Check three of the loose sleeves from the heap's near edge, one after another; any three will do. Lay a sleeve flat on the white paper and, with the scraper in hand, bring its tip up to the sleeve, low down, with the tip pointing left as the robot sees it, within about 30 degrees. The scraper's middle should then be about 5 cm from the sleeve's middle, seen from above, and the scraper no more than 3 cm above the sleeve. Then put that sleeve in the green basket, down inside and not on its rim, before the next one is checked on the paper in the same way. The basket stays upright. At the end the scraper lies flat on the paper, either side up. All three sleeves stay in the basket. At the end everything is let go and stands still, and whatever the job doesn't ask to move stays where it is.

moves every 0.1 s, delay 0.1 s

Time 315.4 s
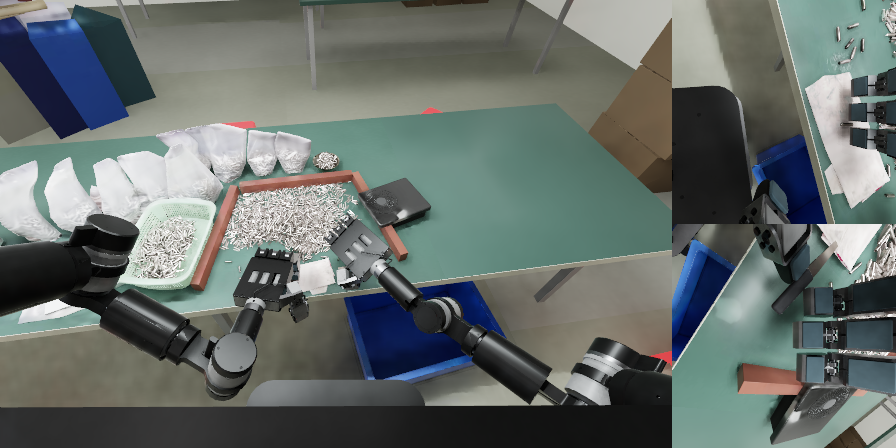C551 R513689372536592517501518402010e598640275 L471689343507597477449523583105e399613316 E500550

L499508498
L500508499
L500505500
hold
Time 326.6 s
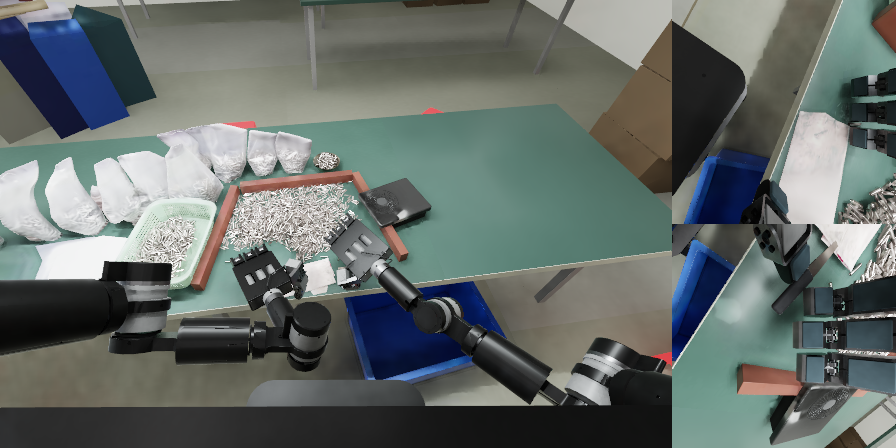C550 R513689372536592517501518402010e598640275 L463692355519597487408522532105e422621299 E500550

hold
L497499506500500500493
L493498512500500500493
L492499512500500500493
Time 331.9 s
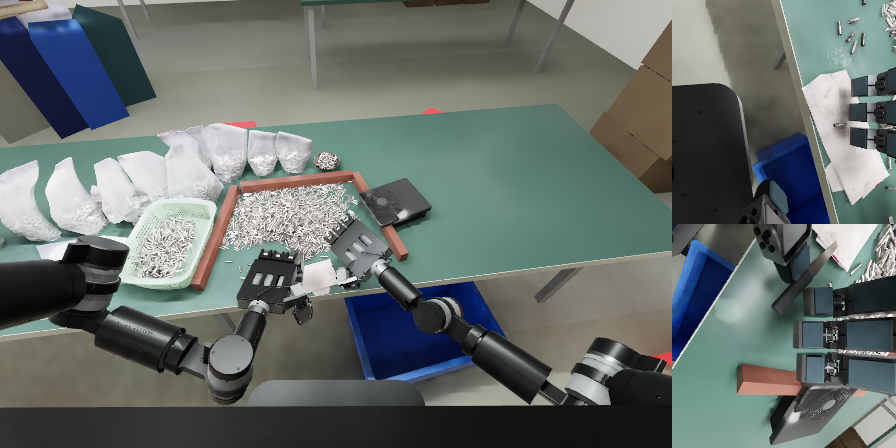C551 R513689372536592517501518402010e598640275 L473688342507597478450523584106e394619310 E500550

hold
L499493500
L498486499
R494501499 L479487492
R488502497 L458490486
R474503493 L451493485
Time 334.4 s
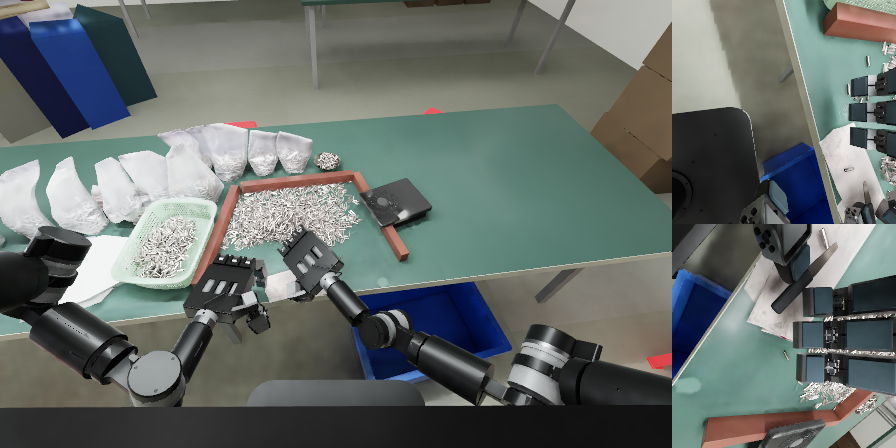C551 R486691365535592518502518402010e578635276 L453681335506597478450522584105e380616312 E500550

R546498504 L543504516
R553498505 L547505517
R548499505 L536508510
R541499504 L523511503
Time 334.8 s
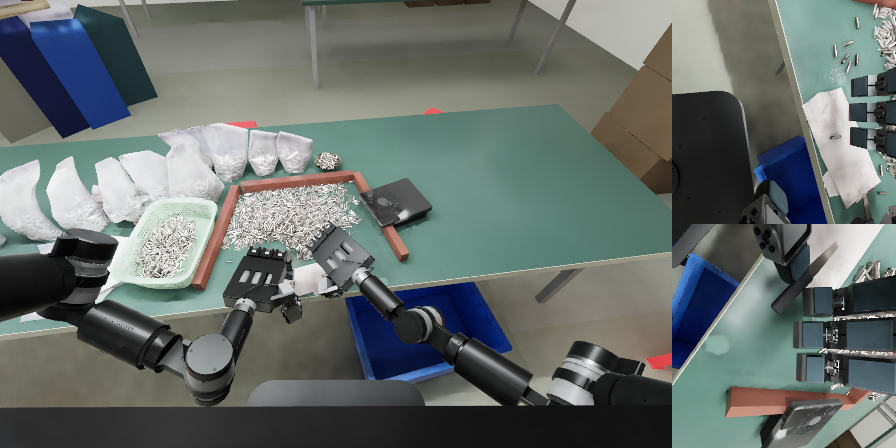C551 R504689367535592518503518402010e591639273 L470683341506597478451522584106e391618312 E500550

R528500502 L511511499
R516500501 L502512495
R508501501 L499507497
R502501500 L500502499
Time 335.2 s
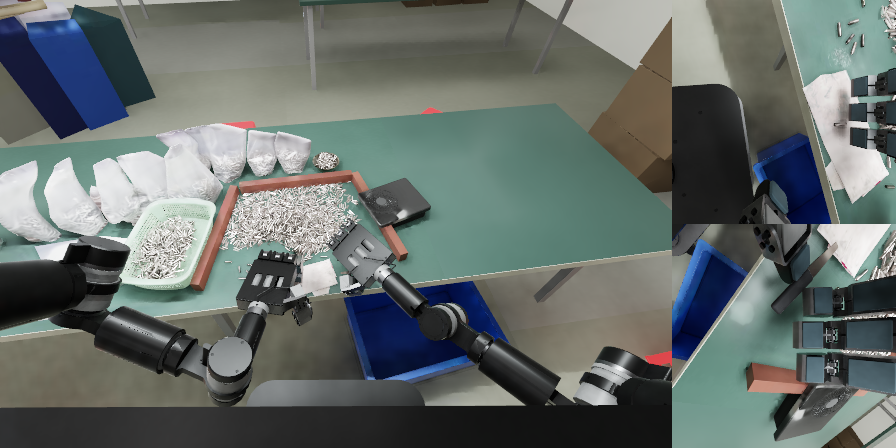C551 R514689368536591519503519402010e601641272 L473688341506597478450522584106e395620310 E500550

hold
hold
L500502497500499500500
L501503493
L501506495
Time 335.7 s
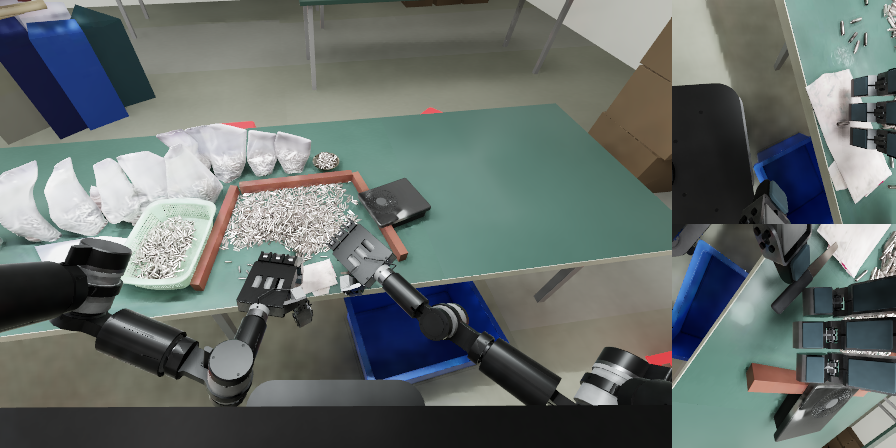C551 R514689368536591518503519402010e601641272 L473689339506597478450522583106e396621309 E500550

L500508498
L499508499
L500508500
L500504500
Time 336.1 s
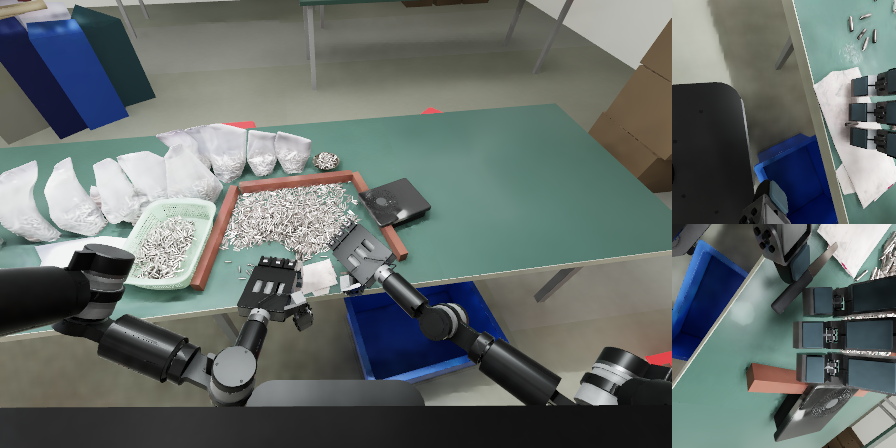C551 R514689368536591518503519402010e601641272 L473691339506597478449522583106e396622308 E500550

L500500499
L500499507499500500492
L500500515499500500492
L500500514500500500494
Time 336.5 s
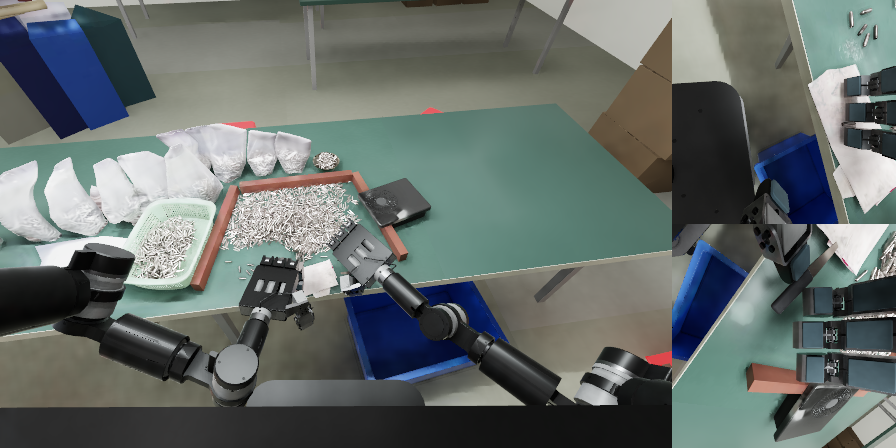C551 R514689368536591518503519402010e601641272 L474691340507597477450523584096e396621308 E500550

L500500511500500500492
L500501511500500500494
L499502512500500500492
L499503511500500500495
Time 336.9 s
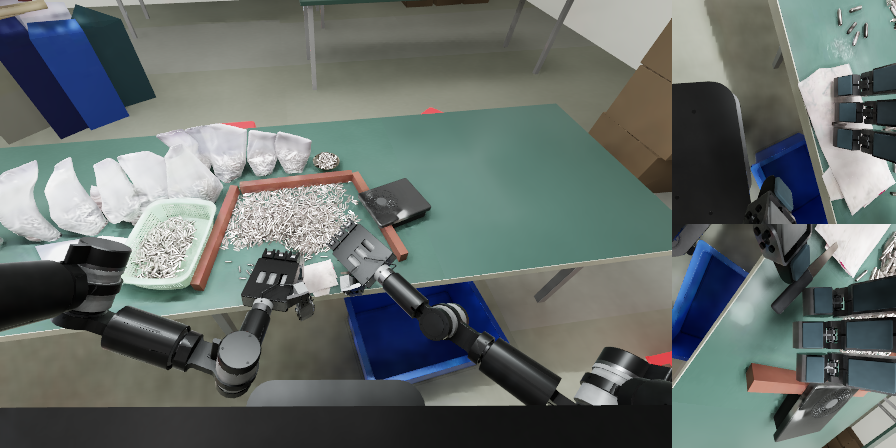C551 R514689368536591518503519402010e601641272 L474692346507597477450523584079e396620310 E500550

L499504511500500500492
L499505509500500500494
L499504509500499501492
L499504508500499501493
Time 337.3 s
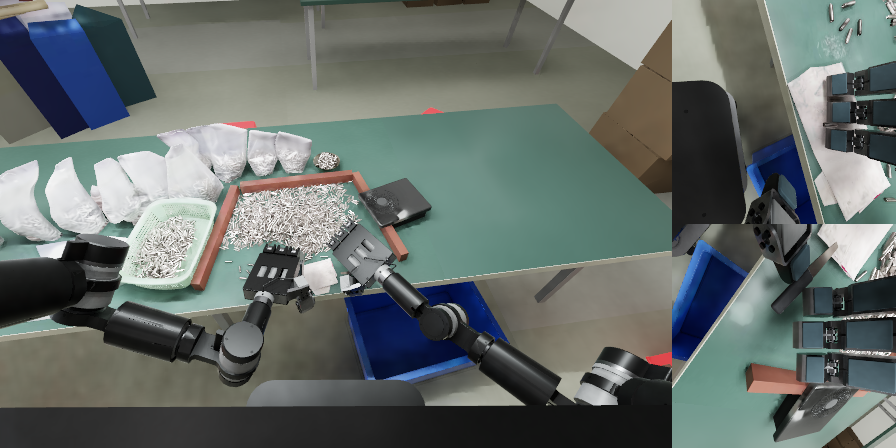C551 R514689368536591518503519402010e601641272 L474693350507597478450523584062e395619311 E500550

L499504508500500500492
L498504508500500500494
L499503508500500500493
L499504508500500500493
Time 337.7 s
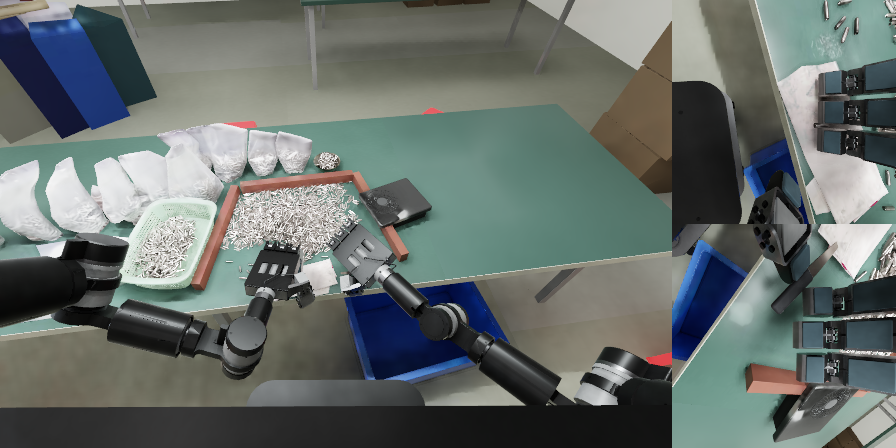C550 R514689368536591518503519402010e601641272 L474695354507597478450523583045e396619311 E500550

L499503508500500500492
L498502506500500500494
L499500504500500500492
L499495501
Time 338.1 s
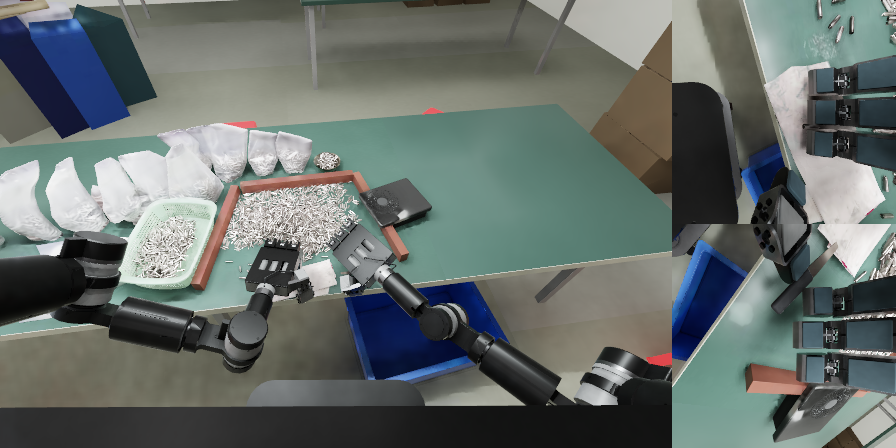C551 R514689368536591518503519402010e601641272 L473696356507597478450523583030e395618312 E500550

L500490500
L496486501
L491485502
L488488503
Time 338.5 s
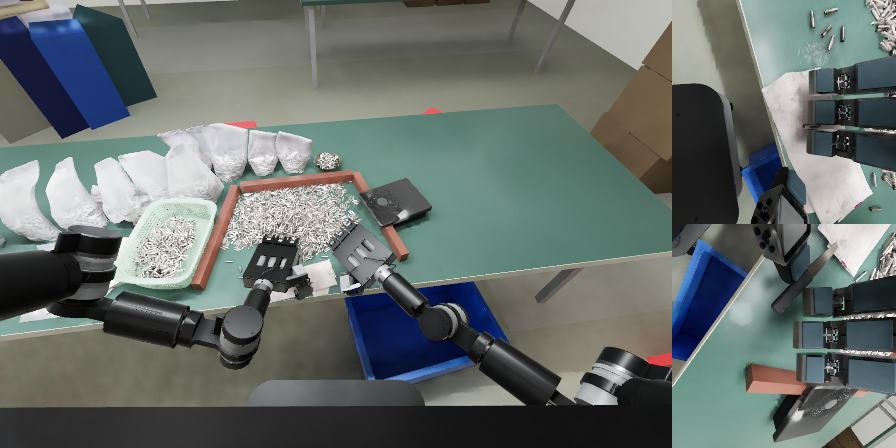C551 R514689368536591518503519402010e601641272 L472690357507597477450523583029e393616314 E500550

L487490503
L492495502
L497499501
hold
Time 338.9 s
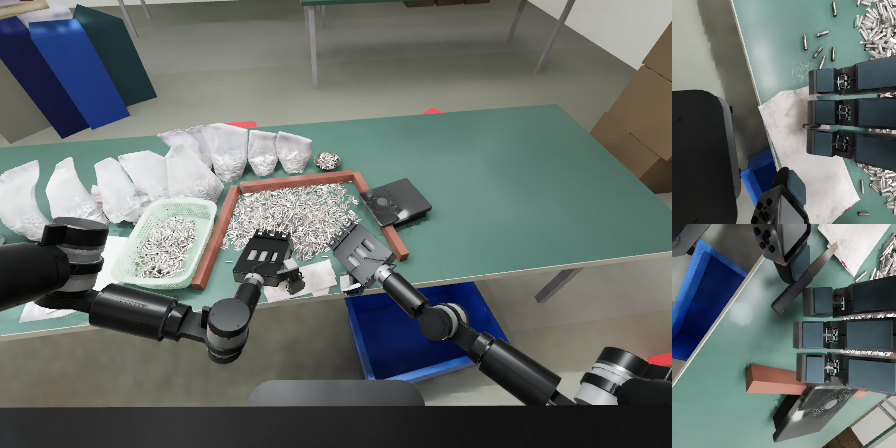C551 R514689368536591518503519402010e601641272 L468688358507597478449523583029e389614316 E500550

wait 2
L495497502
L489493503
L476485508501498500500
L466478512502497500500
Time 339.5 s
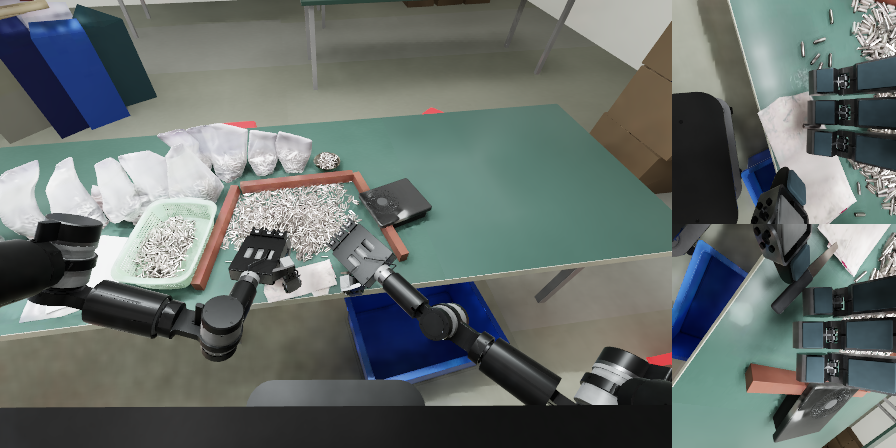C551 R514689368536591518503519402010e601641272 L465685358507597478449523583029e385612317 E500550

L456472516503497500500
L450469518503497500500
L445474520503496500500
L443479520503496500500
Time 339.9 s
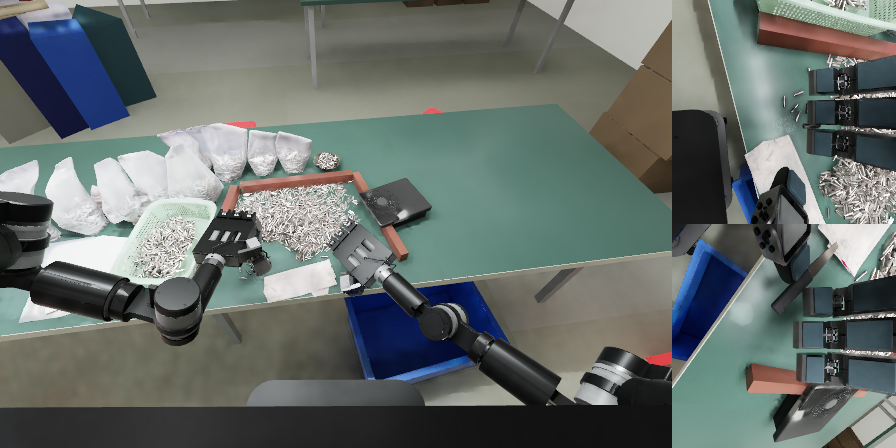C551 R514689368536591518503519402010e601641272 L446673365508598482446520582029e369603320 E500550

L440488520503496500500
L439495520503496500500
L439499520503496501500e458483480
L439500520503497501500e461484478
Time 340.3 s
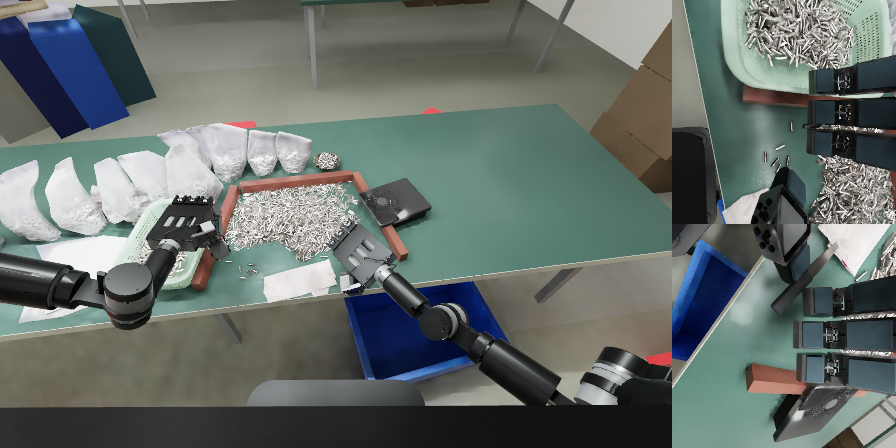C551 R514689368536591518503519402010e601641272 L420669374510599487441516579029e350593316 E500550

L439501519503497500500
L440500520503496500500
L454509515502497501500
L468517510
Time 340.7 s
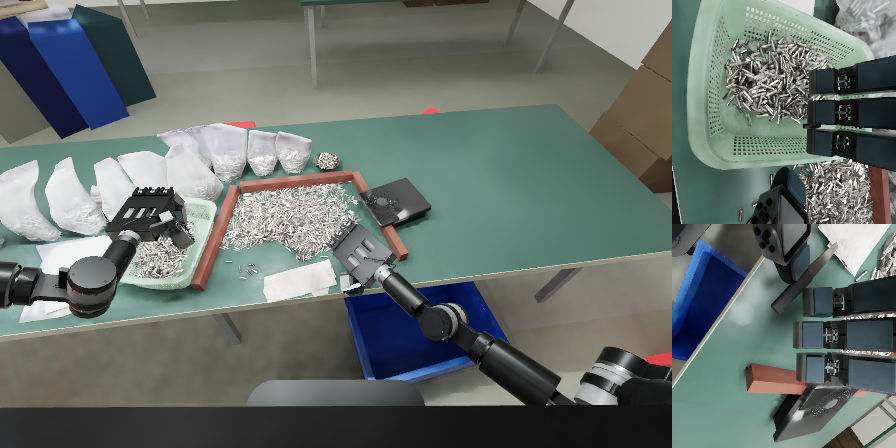C551 R514689368536591518503519402010e601641272 L392670383510599493436512576029e337587309 E500550

L484525504
L495531501
L500526499
L501518499
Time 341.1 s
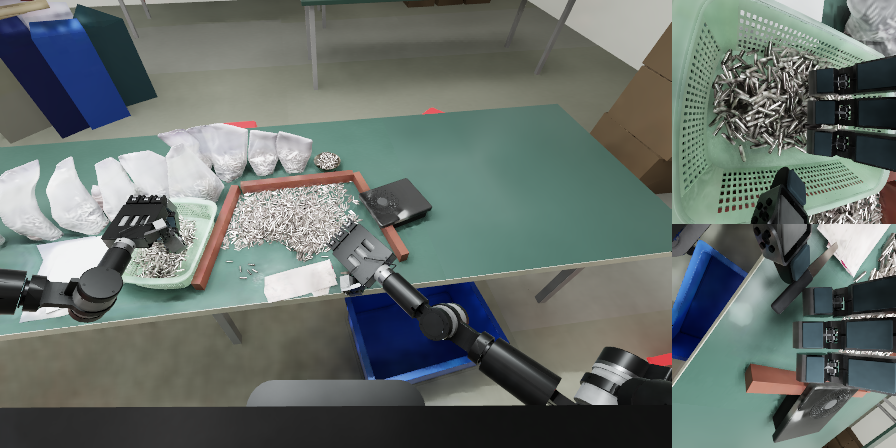C551 R514689368536591518503519402010e601641272 L389681384510599492437513576029e338590308 E500550

L501509500
L500502500e500505496
Le498504496
hold
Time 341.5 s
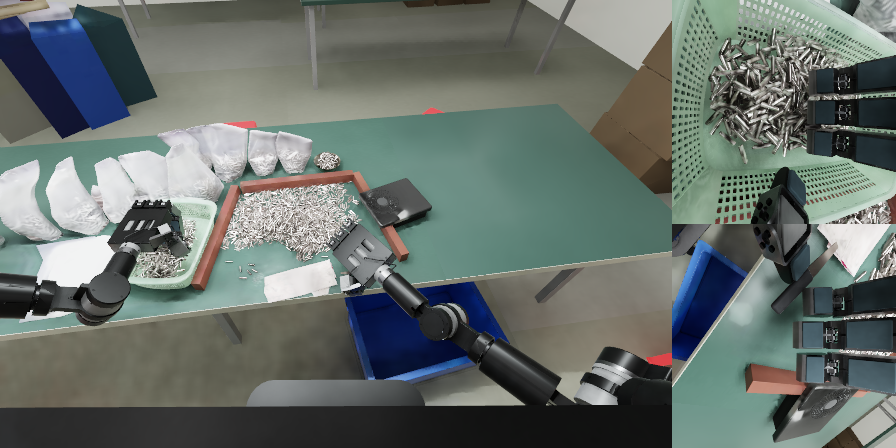C551 R514689368536591518503519402010e601641272 L390683384510599492437513577029e340593308 E500550

hold
hold
hold
L502499494501499500511
L503499488501499500511
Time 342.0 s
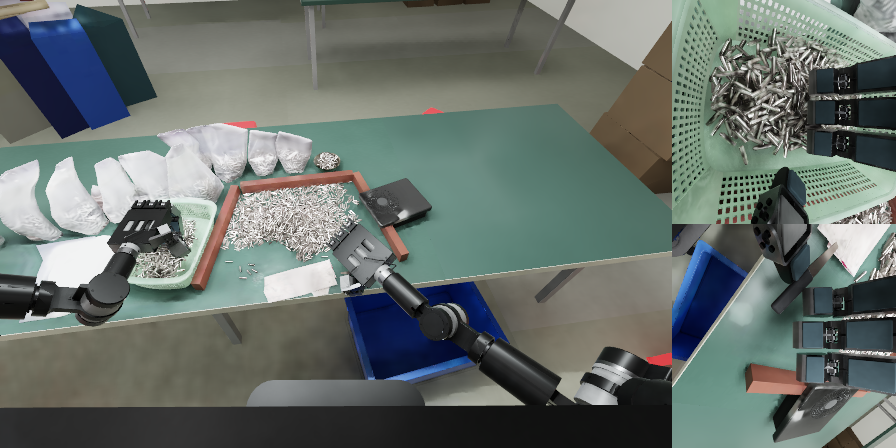C551 R514689368536591518503519402010e601641272 L390683384510599492437513576034e340593307 E500550

L504498484500500500518
L505497482500500500517
L504495482500500500524
L504494482500500500521
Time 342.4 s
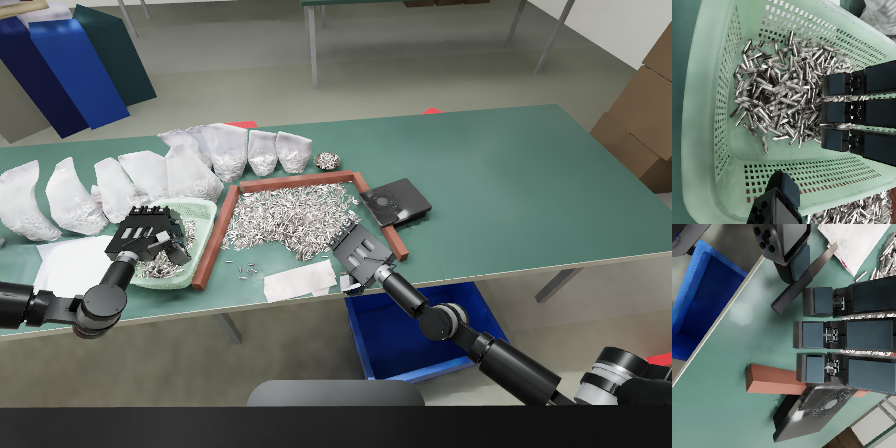C551 R514689368536591518503519402010e601641272 L392681376511599493436513576071e338593306 E500550

L502480487500499500505
L501466490
L514467481500507500512
L528473469499515500512
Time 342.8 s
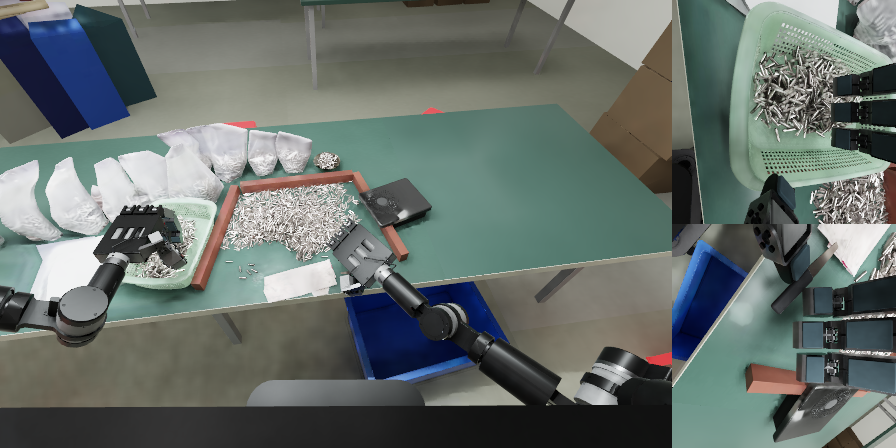C551 R514689368536591518503519402010e601641272 L395670369510599492439512578084e334588305 E500550

L538487463497520501510
L544498461497523502508
L545502461497524502513
L547503461497525501512
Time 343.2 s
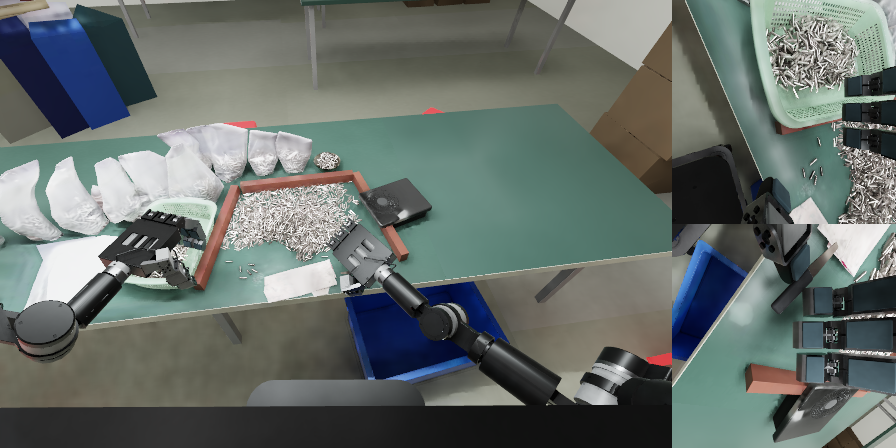C551 R514689368536591518503519402010e601641272 L410668354504599486463515592099e331584303 E500550

L532515484496528502500e495495497
L517526506496531502500e496493497
L501530518498526503500
L496530522498522503500
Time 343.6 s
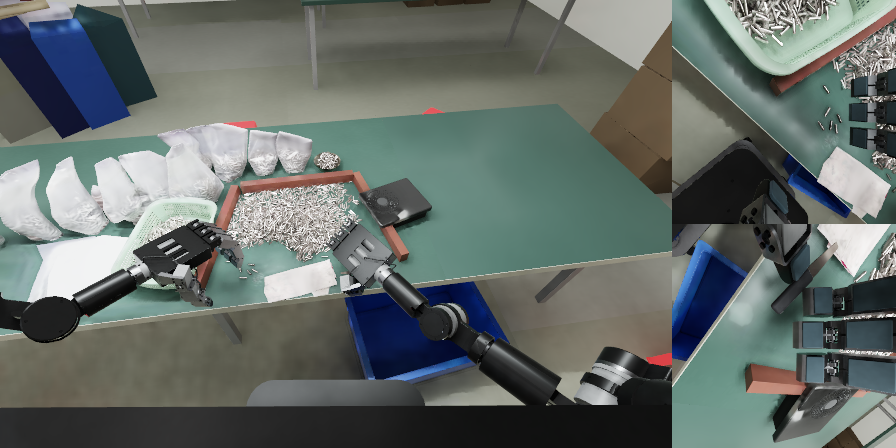C551 R514689368536591518503519402010e601641272 L422677350495598479508522597105e331583304 E500550

L495526513500513503500
L495523501502506503500
L497518495
L497514495
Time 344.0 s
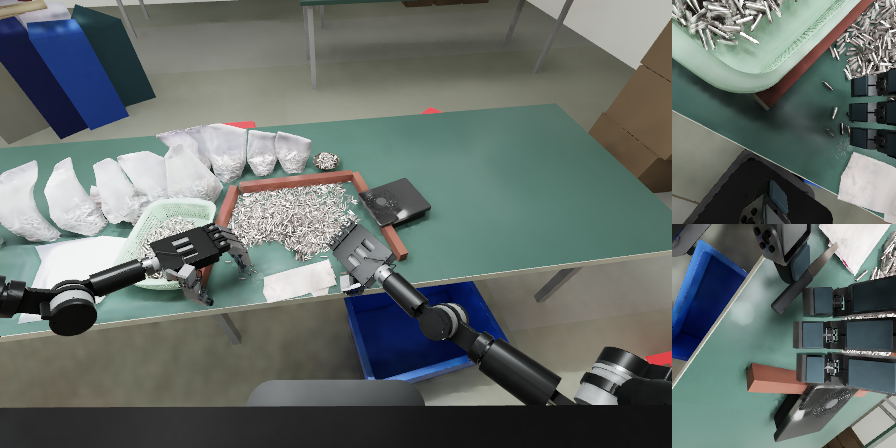C551 R514689368536591518503519402010e601641272 L420686353490597480520522596105e334586306 E500550

L499507497
L500502499
hold
hold
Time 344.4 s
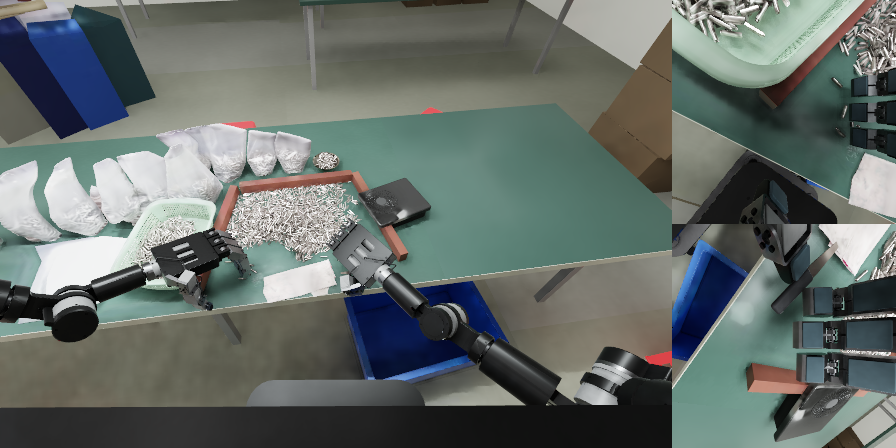C551 R514689368536591518503519402010e601641272 L420688352489597480520522595105e335587307 E500550

L497500497
L494501494
L493502493
L492501493
L494503495
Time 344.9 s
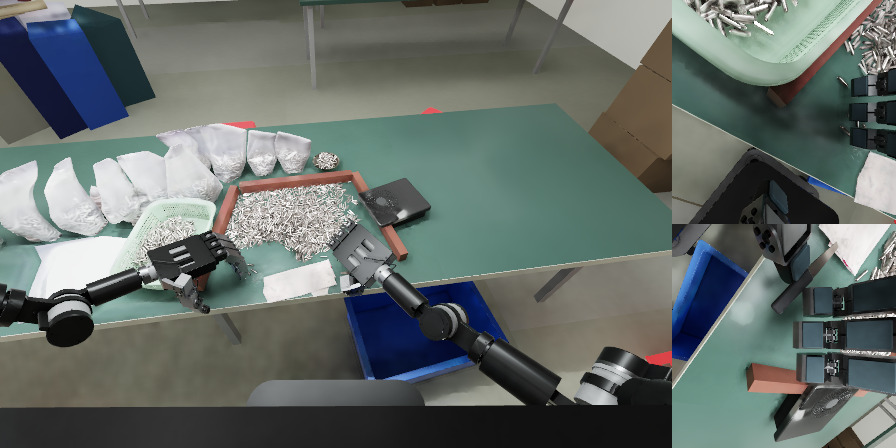C551 R514689368536591518503519402010e601641272 L418689349490597480520522595105e334587306 E500550

L497506496
L501505495
L504503493
L505501493
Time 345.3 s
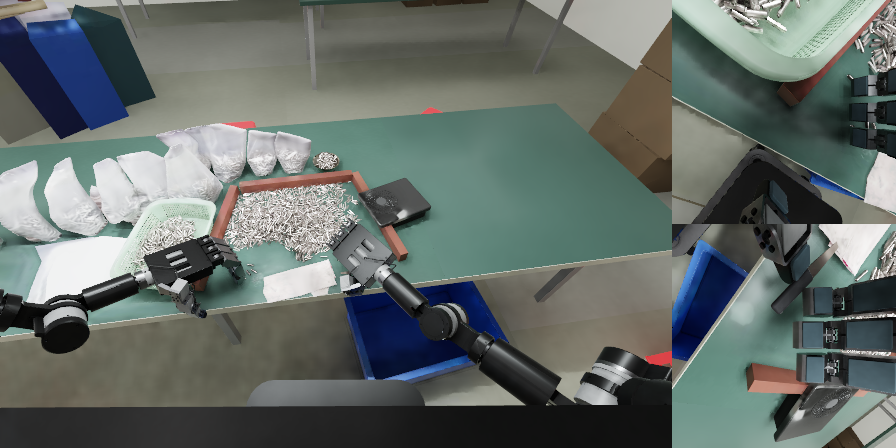C551 R514689368536591518503519402010e601641272 L417690347489597480520522595105e334587305 E500550

L506500493
L506500493
L505501493
L505501493
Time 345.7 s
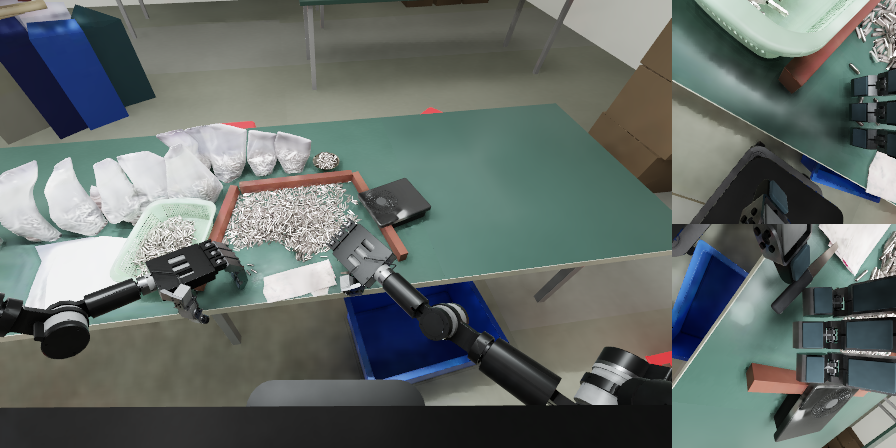C551 R514689368536591518503519402010e601641272 L419691344489597480520522595105e334588305 E500550

L505500492
L505500496
L505501500
L503500501
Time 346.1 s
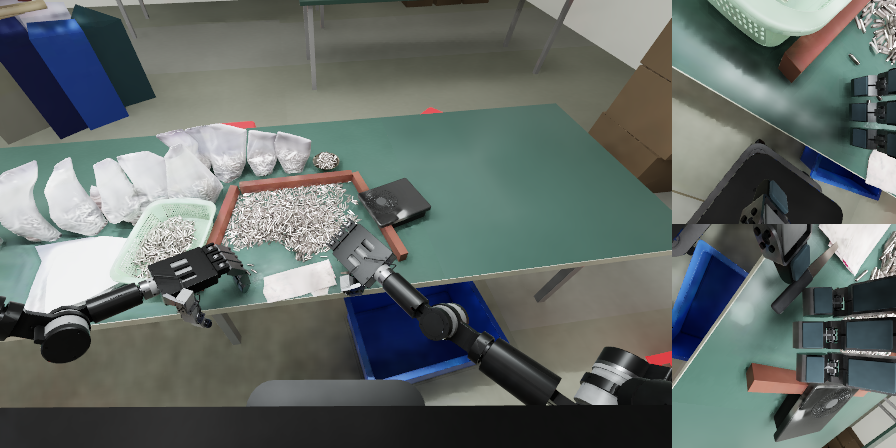C551 R514689368536591518503519402010e601641272 L422691342490597480520522595105e335589305 E500550

hold
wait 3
L497499502
L493498503
L491499506
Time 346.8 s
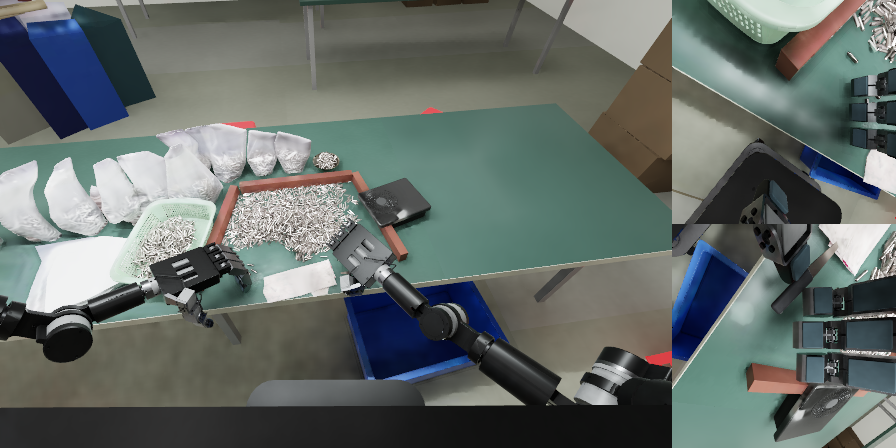C551 R514689368536591518503519402010e601641272 L422690342490597479520522595105e335589305 E500550

L490500509
L492503509
L494505508
L497506504
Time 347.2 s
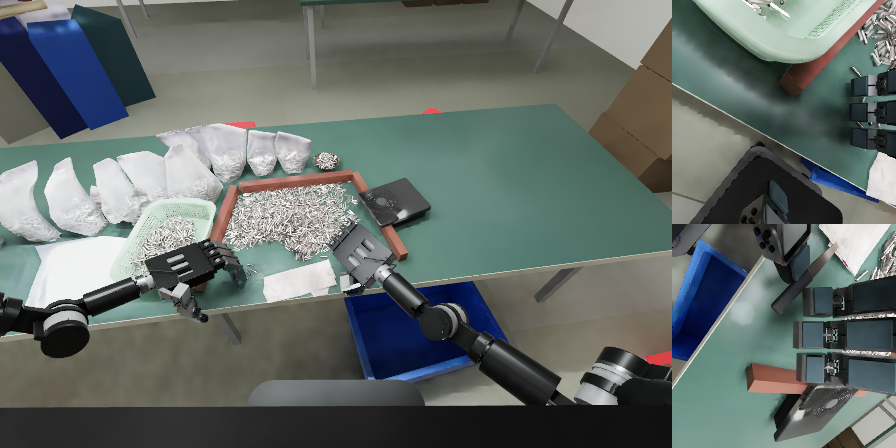C551 R514689368536591518503519402010e601641272 L417691346490597479520523595105e334588305 E500550

L499507501
L500504500
hold
hold
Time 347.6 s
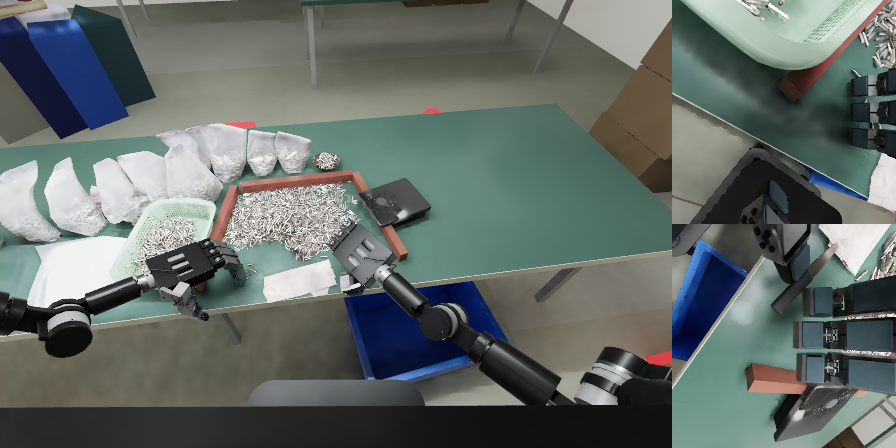C551 R514689368536591518503519402010e601641272 L417692347490597480520522596105e335589305 E500550

hold
L499496500
L500492500
L504493503
L508493509
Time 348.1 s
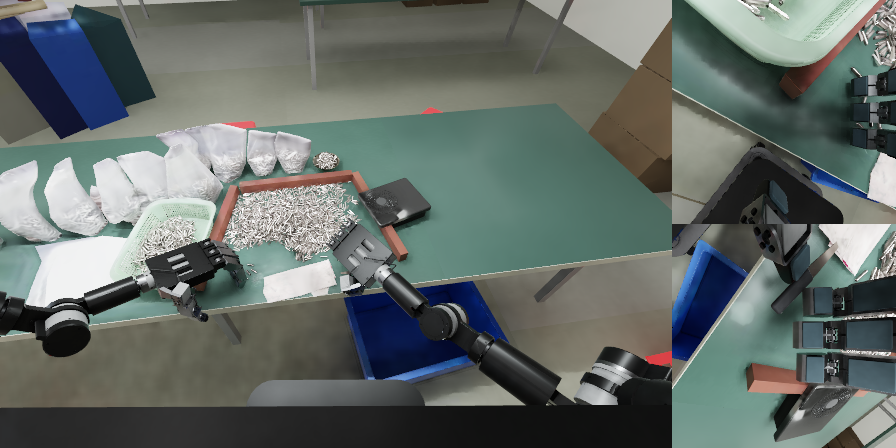C551 R514689368536591518503519402010e601641272 L418691346489597479520523595105e335588306 E500550

L510495510499500500494
L511497511499500499494
L510498511
L508498509
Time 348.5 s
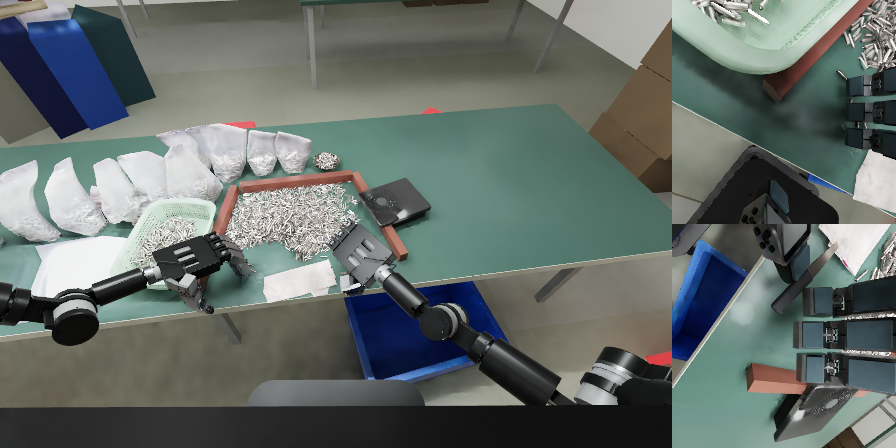C551 R514689368536591518503519402010e601641272 L422689351490597479520523595099e336588307 E500550

L502500502501500500508
L495502496500500500508
L496501496
hold
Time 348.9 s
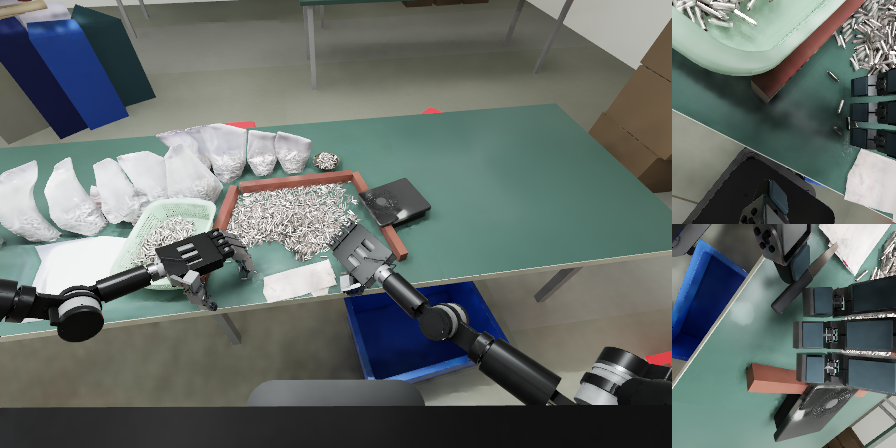C551 R514689368536591518503519402010e601641272 L422689351491597478520523595105e337588307 E500550

hold
hold
L497501498
L493501496
L491502494501500501500
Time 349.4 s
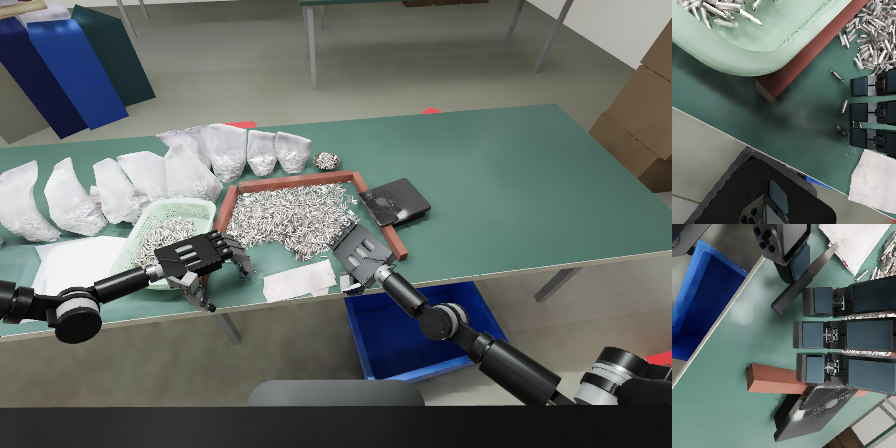C551 R514689368536591518503519402010e601641272 L421689350490597479520523595105e336588307 E500550

L491502493
L495504495
L500506497
L504504496
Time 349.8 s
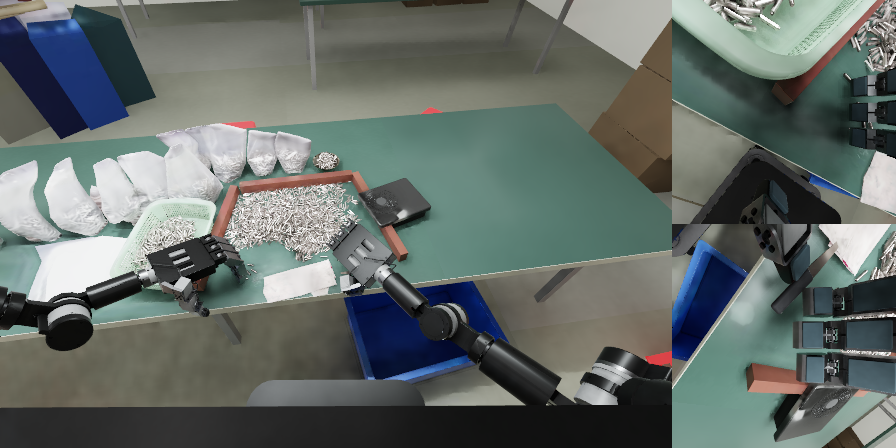C551 R514689368536591518503519402010e601641272 L418691349489597479520522595105e335588306 E500550

L507502495
L507501494
L506501492
L506500492
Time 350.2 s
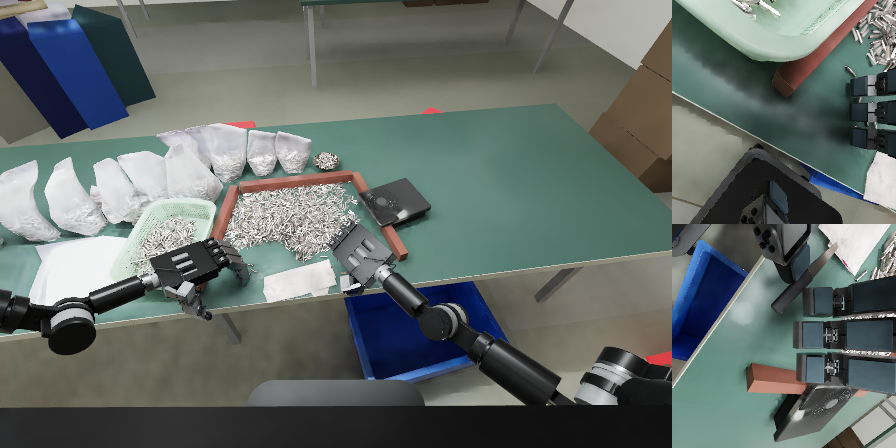C551 R514689368536591518503519402010e601641272 L420692347489597480520522596105e336589306 E500550

L506500492
L506501492
L506500492
L506500497
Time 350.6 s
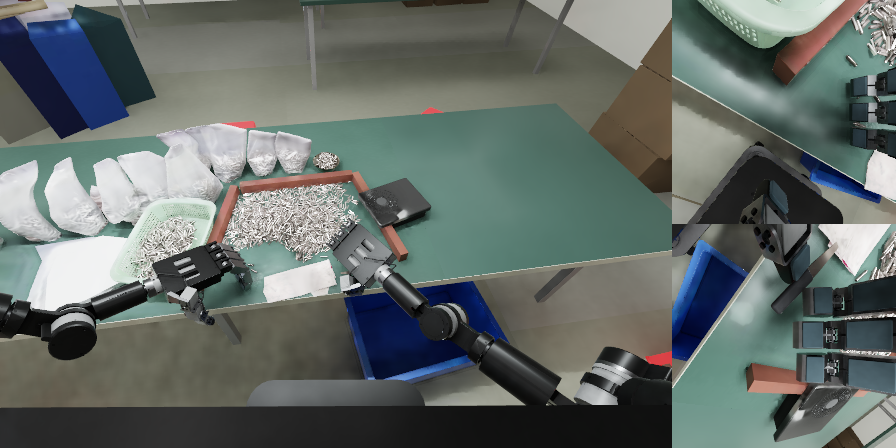C551 R514689368536591518503519402010e601641272 L423692343489597480520522596105e336590306 E500550

L506500502
L504500502
hold
hold
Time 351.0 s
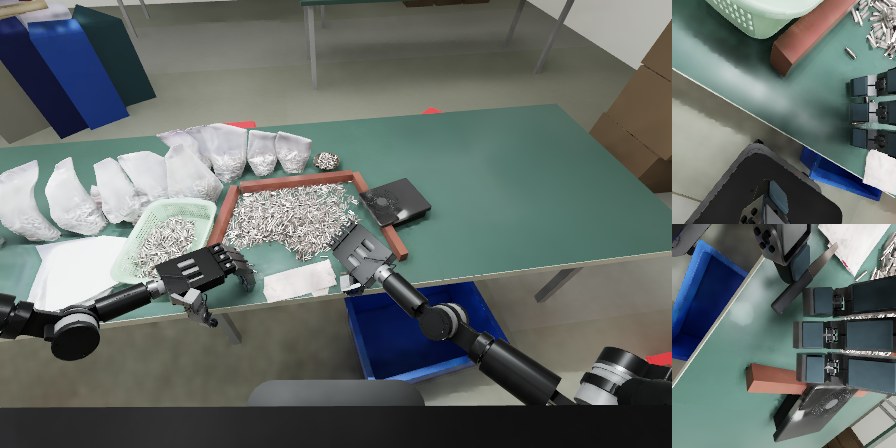C551 R514689368536591518503519402010e601641272 L424692343489597480520522595105e337591306 E500550

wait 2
L501502500
L501504501
L503502502
L504500503
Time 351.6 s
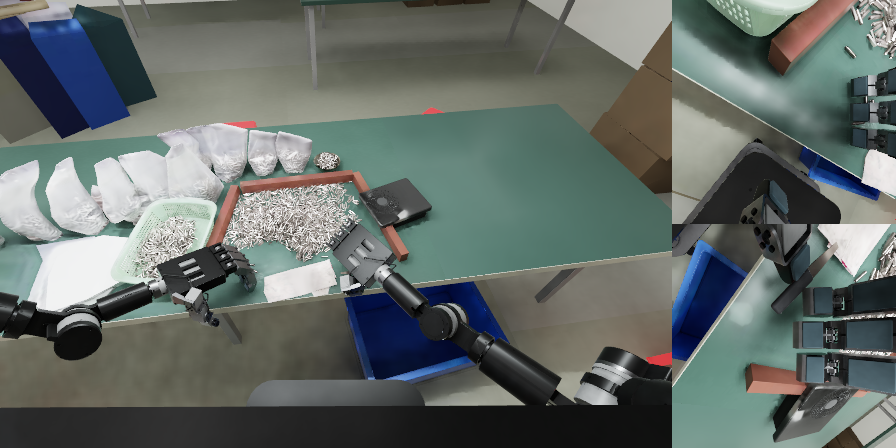C551 R514689368536591518503519402010e601641272 L425692343490597479520522595105e337591306 E500550

L508499507500500499493
L512499510500500499493
L512500509500500500493
L510500508500500500492
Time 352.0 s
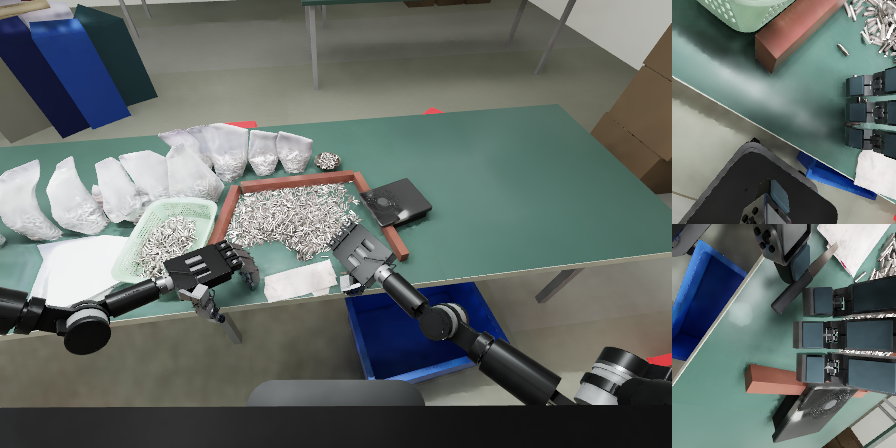C551 R514689368536591518503519402010e601641272 L429692346490597479520523595092e339592308 E500550

L509500507500500500495
L509501507500500500491
L508503507500500500494
L508504507500500500492
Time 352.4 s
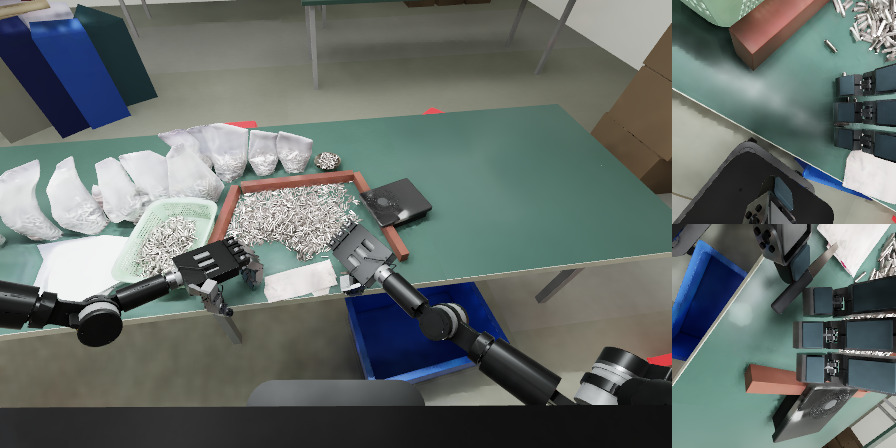C551 R514689368536591518503519402010e601641272 L433693349490597479520523595075e342594309 E500550

L508504507500500500494
L507504506500501501492
L507504505500501500493
L507504505501500500493
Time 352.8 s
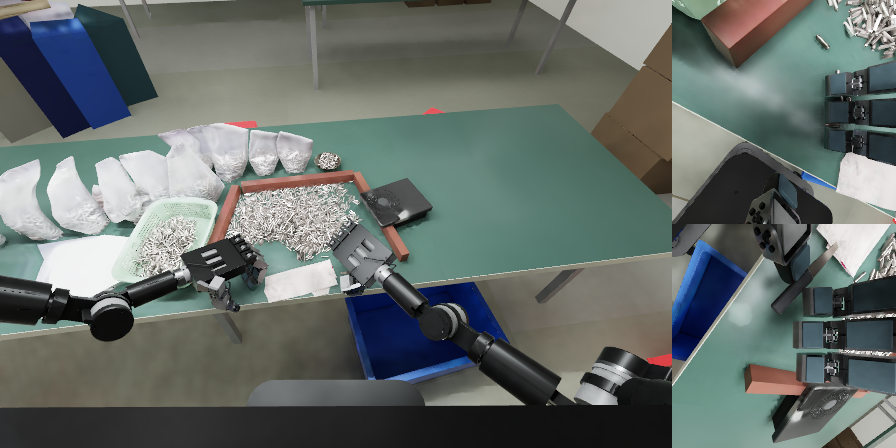C551 R514689368536591518503519402010e601641272 L436695352490597479520523595054e345596311 E500550

L507503505501500500494
L507502505500500500492
L506503505500500500493
L507504505500500500491
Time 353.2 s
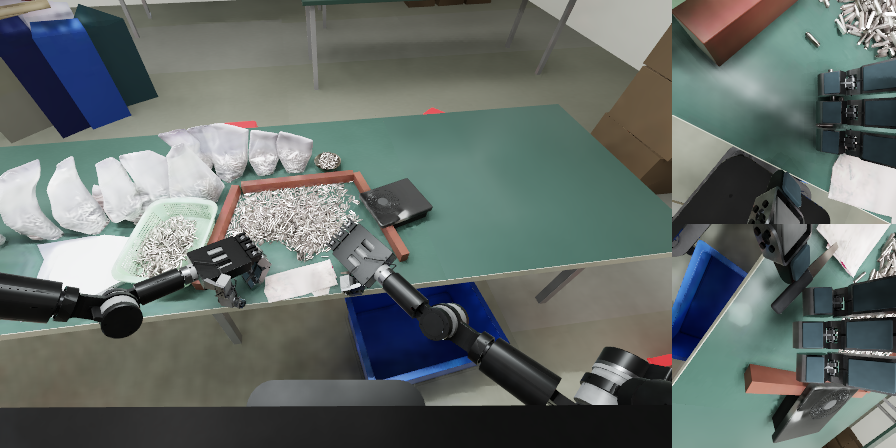C551 R514689368536591518503519402010e601641272 L439696354490597480520522595036e347598312 E500550

L505502504500500500495
L503500503500500500493
L502495502
L501489500
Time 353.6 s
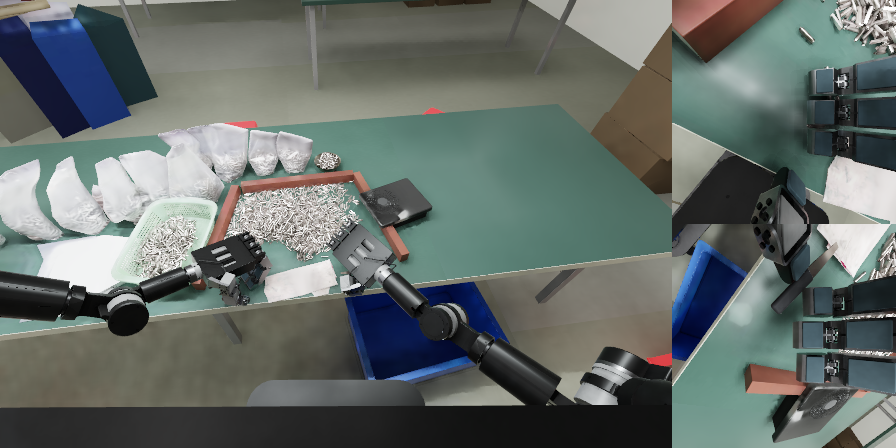C551 R514689368536591518503519402010e601641272 L440696355490597479520523595030e348598312 E500550

L503486497
L505485494
L507487492
L507490491
